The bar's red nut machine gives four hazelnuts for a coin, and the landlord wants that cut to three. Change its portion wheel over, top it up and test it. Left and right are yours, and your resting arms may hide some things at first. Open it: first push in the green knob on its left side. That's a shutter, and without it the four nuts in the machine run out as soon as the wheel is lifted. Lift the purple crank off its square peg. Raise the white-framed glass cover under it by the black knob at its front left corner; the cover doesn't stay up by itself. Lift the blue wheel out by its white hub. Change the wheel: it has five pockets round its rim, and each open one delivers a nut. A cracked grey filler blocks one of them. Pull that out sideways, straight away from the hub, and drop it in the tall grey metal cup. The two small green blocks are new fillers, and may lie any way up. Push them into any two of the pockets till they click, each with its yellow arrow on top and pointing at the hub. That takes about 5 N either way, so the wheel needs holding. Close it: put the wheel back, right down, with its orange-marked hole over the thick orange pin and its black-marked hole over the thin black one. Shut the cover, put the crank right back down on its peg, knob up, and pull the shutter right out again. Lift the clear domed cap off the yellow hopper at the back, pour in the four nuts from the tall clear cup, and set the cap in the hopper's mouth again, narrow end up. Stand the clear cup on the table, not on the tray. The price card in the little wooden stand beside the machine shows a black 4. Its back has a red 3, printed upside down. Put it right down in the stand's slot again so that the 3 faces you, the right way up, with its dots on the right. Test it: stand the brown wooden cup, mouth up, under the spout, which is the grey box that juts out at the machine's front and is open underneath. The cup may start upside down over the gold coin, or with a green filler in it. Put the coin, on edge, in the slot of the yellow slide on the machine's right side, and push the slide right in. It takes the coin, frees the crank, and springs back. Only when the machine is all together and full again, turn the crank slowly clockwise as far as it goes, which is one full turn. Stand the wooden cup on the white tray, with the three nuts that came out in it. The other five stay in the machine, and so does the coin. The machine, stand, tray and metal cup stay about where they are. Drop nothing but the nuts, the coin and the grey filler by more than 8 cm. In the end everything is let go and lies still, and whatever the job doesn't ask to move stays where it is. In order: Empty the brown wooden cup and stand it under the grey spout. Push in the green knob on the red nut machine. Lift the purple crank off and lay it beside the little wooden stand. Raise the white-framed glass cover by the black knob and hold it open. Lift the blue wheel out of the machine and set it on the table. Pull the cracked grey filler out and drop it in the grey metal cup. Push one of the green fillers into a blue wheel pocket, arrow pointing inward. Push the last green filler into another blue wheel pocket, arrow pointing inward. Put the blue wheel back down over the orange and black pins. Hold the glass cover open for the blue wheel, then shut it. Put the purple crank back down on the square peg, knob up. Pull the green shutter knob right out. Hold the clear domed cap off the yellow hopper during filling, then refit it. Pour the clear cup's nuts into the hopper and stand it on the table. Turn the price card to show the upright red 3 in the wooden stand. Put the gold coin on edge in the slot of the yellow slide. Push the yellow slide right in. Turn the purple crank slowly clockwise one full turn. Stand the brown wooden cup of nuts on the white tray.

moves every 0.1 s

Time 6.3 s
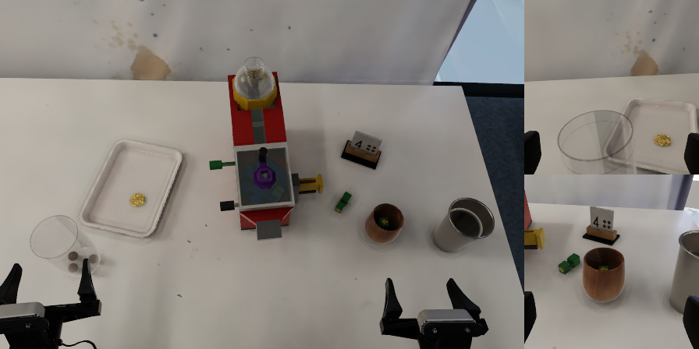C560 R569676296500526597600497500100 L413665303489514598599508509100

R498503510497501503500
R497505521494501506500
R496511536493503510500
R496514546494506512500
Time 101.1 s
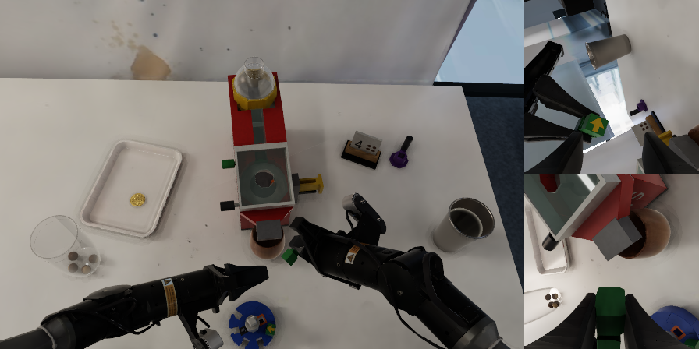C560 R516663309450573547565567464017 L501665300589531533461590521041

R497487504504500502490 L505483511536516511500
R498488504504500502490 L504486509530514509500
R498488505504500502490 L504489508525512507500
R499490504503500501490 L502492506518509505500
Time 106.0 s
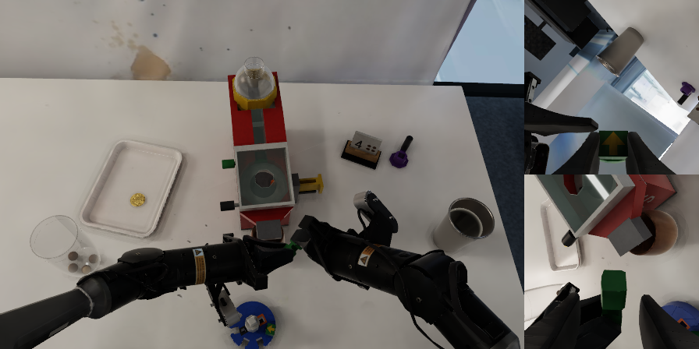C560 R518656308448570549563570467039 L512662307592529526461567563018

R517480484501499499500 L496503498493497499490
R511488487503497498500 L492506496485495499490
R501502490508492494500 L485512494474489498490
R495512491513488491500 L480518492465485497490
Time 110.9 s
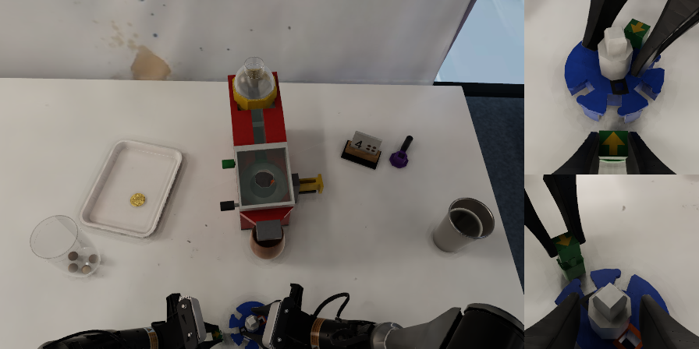C560 R497702285419554523528501596039 L479704281568572518530495405018

R498498501
hold
hold
hold
hold
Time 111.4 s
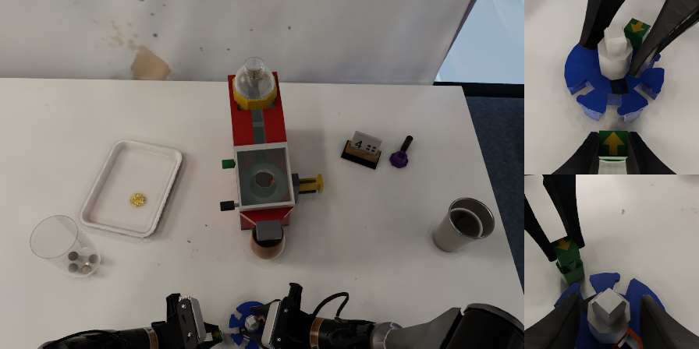C560 R497702285419553523528500596039 L479704281568572518530495405019

R501500500500500499476
R500500500500500499476
R501500500500500499487
R501500500500500500490
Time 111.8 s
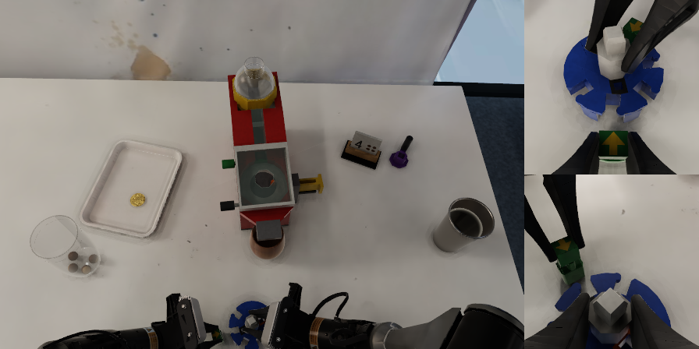C560 R497702285419553523528500596026 L479704281568572518530495405019

R501501500500500500490
R501501500500500500490
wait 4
L503501502
L506502504500501502490
L509502505
L510501506
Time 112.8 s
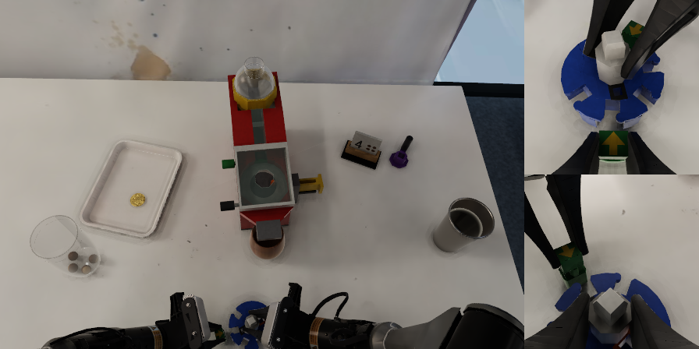C560 R497702285419553523528500596026 L481705282567572517529495404019

L509501506
L509501505
L509501505
L509501505
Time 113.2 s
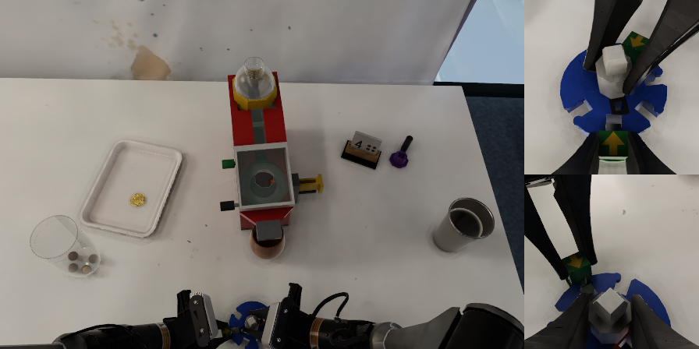C560 R497702285418553523527500596026 L484705283567572517529495404019

L509502506
L510502505
L510501504
L510502504
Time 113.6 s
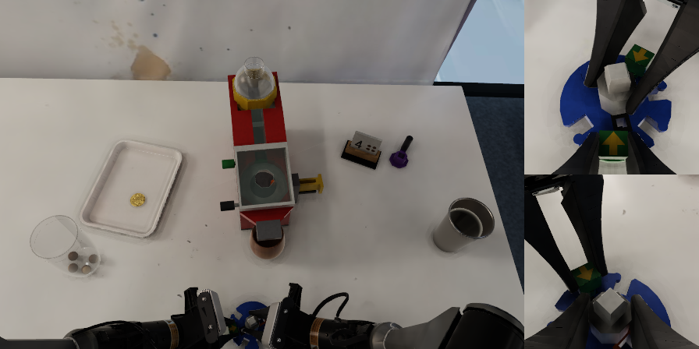C560 R497702285418553523527500596026 L487705284567572517529495405019

L506502503
L504502503
L504502502
L504502502
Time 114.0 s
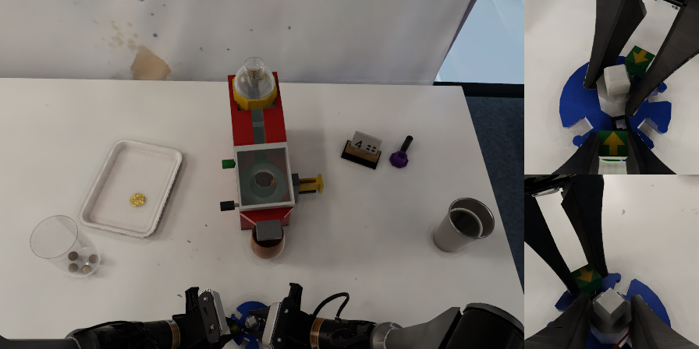C560 R497702285419553523528500596026 L488705284567572517530495405019

L504502502
L504502502
L504502502
L504502502
L504502502500500502514
L504502502500500502510
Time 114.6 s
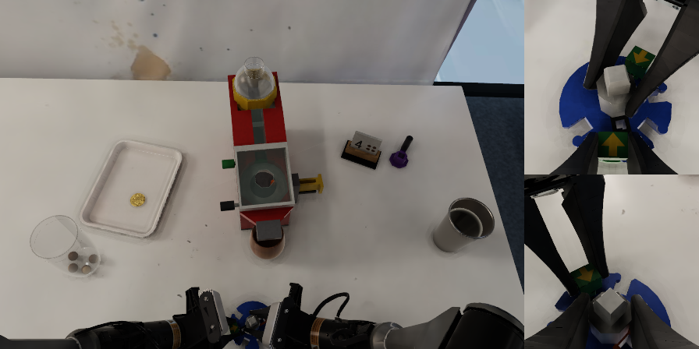C560 R497702285419553523528500596026 L488705284567572517530495405024

L503502502500501502508
L501500503
L500499502
hold
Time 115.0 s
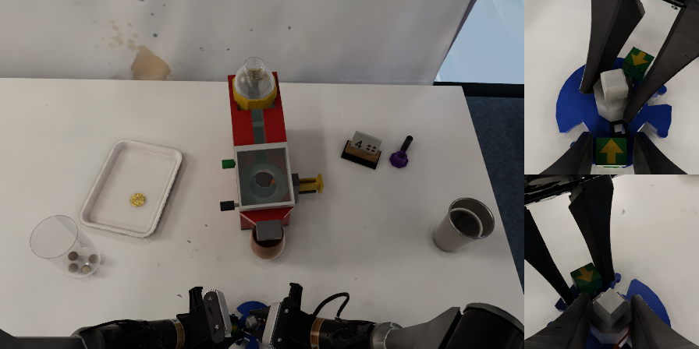C560 R497702285419553523528500596026 L489705284566573516528496404028

L492487499
L485474497499499499500
L485470500497493497517
L487474504494487497517
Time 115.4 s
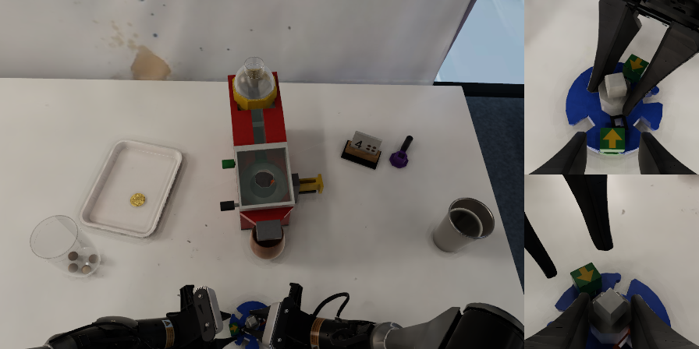C560 R497702285419553523528500596026 L485698284567573517531493405040

L491481513489478494509
L495483521486470491500
L498484526483466488500
L499483529482463487500
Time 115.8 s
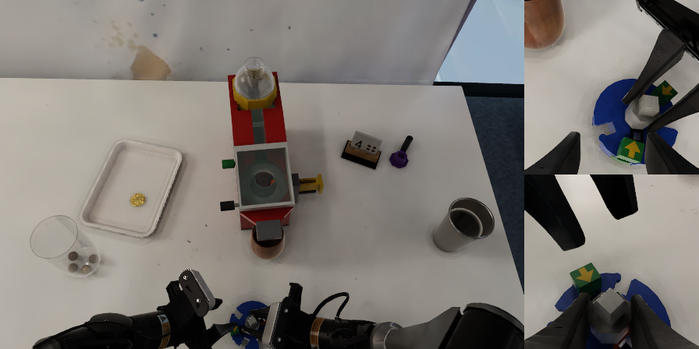C560 R497702285419553524528500596026 L484694290565571527557477421045

L498483529480462485500
L497483530480461485500
L496483529479462485500
L496483529479462485500
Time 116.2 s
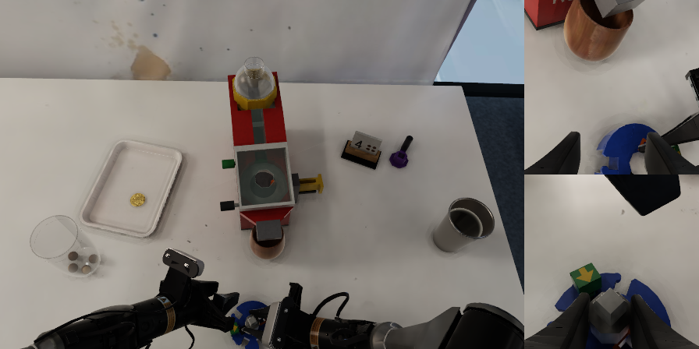C560 R497702285419553524528500596026 L484690297563569537576456453045

L495484528478463484500
L495486527477464484500
L494487526476465484500
L494488526476465484500
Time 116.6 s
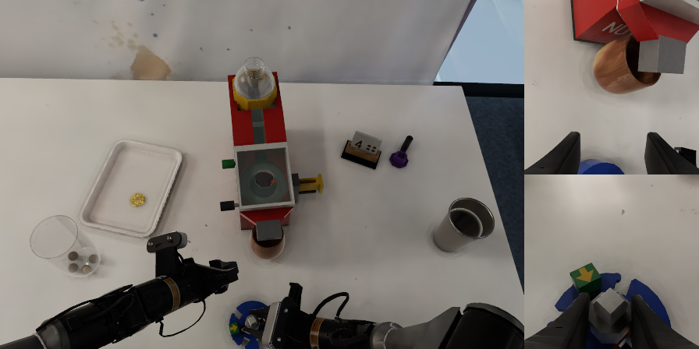C560 R497702285419553524528500596026 L483684306557568546577436499045

L494488525476467483500
L494488525476467483500
L494487525475468482500
L494487525475468481500
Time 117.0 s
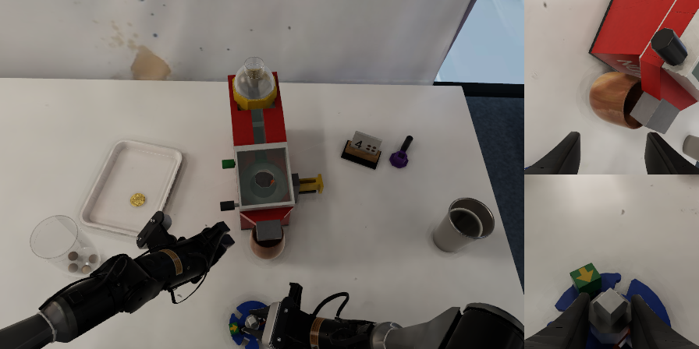C560 R497702285419553524528500596026 L482679316551572548553430548045

L493487525475469479500
L493487525475470479500
L493487524476471478500
L494487524476473478500
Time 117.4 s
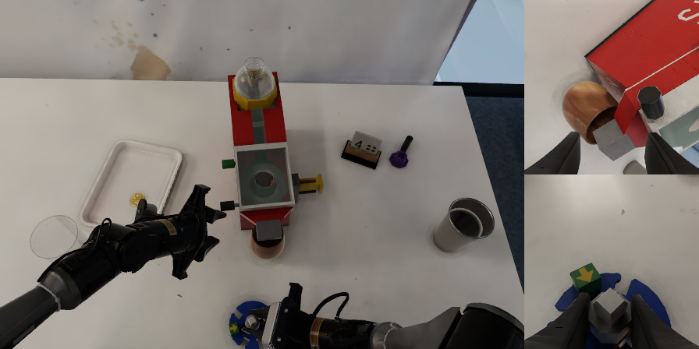C560 R497702285419553524528500596026 L480675324551573545516440578045

L494489520480477481500
L495491517483482484500
L496494511487487488500
L498495508491491491500
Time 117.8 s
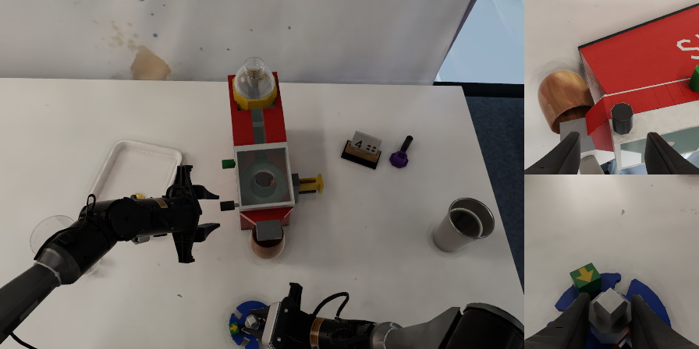C560 R497702285419553524528500596026 L479672330554573543492453588045

L499497504495495494500
L500498502497497497500
hold
hold
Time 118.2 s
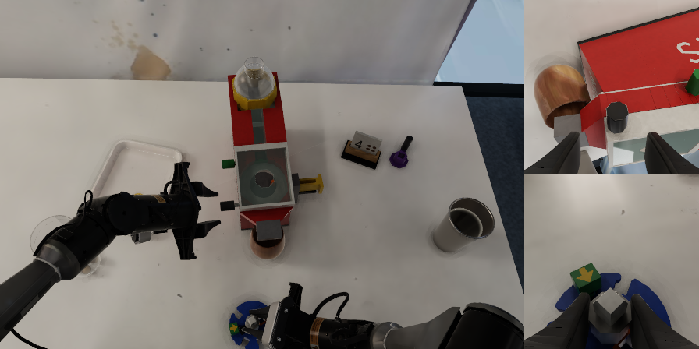C560 R497702285419553524528500596026 L479671331555572543486458589045

hold
hold
hold
L507510508
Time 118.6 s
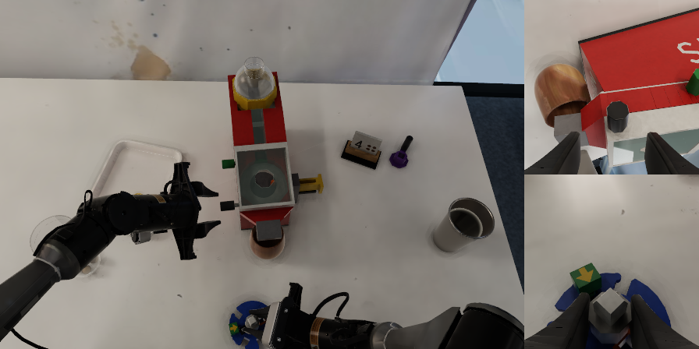C560 R497702285419553524528500596026 L479672331555572542486458590045

L515520515501500499500
L518523517
L518519516
L512509510
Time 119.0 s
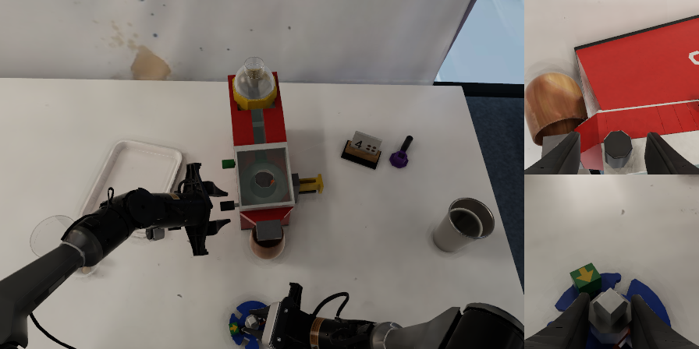C560 R497702285419553524528500596026 L484679335555573542485460590045

L507502506
L504498503
L503498502
L503498501
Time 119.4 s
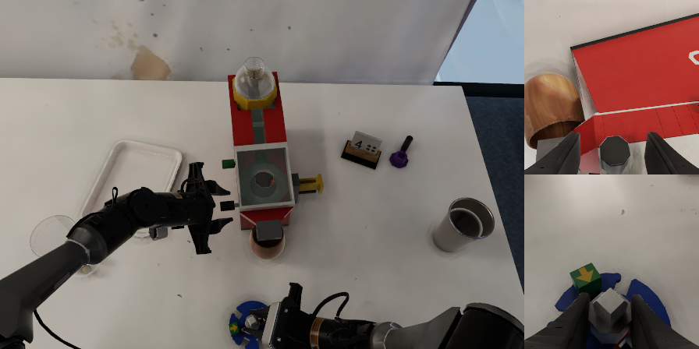C560 R497702285419553524528500596026 L484680336555572542485459590045

L503498501
L502498501
hold
hold
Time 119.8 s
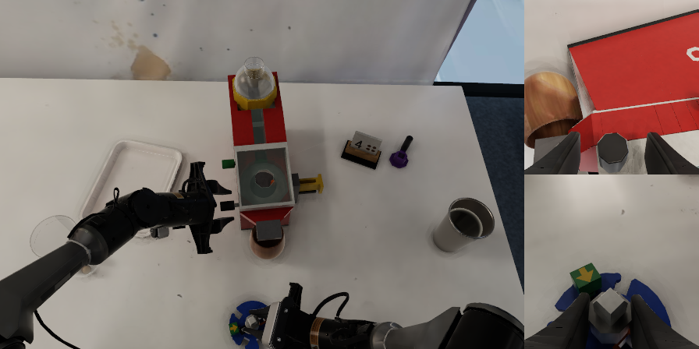C560 R497702285419553524528500596026 L485679336555572543485458589045

hold
L501500500500500500468
L500500500500500500468
L500500500500500500481
